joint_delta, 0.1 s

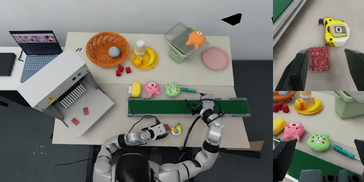R joints -29 -67 -27 4 39 57 46, 351 -293 226, 84 34 -43, 38 -93 -1, 82. L joints -49 8 -55 -13 -45 56 13, 218 -167 55, 29 -81 -51, -94 -34 0, 48. Camera 79 -5 1034, 36 0 -93, 0 -100 0

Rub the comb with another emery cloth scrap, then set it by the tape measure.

L501502504495497501503501
